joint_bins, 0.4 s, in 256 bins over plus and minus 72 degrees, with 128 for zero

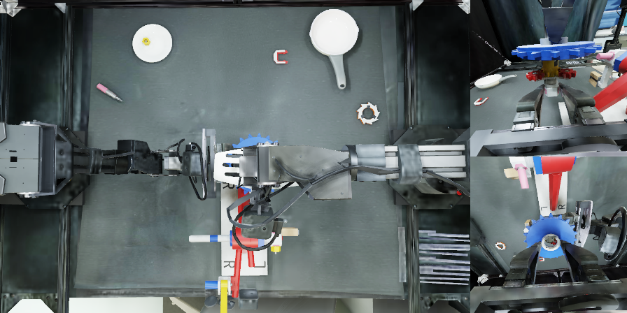R joints 0 13 -12 0 88 -85, -1 -40 201, 0 1 -100, 8 100 1, 40. L joints 1 26 44 0 -72 0, 7 -35 104, 0 -100 1, -100 0 0, 28. Camera -21 -3 832, 6 1 -100, 0 -100 -1

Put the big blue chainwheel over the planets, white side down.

128 128 128 128 128 128 146 128 128 128 128 128 128 0
